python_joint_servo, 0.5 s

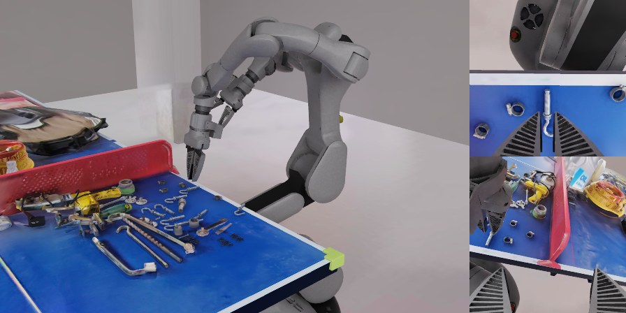R joints -138 -62 64 -167 114 -63 -55, 367 -254 196, 75 4 -66, 34 -87 34, 119. L joints -32 -6 132 -91 -27 10 -51, 482 -68 53, 20 7 -98, -34 94 0, 17. Camera 957 1689 795, -32 -88 -34, -94 34 0
right.servo_j([-2.402, -1.086, 1.114, -2.914, 1.991, -1.096, -0.958])
right.gripper.move(0.119)
left.servo_j([-0.564, -0.099, 2.304, -1.589, -0.471, 0.182, -0.889])
left.gripper.move(0.017)

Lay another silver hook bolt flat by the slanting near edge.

left.servo_j([-0.566, -0.095, 2.307, -1.594, -0.473, 0.176, -0.889])
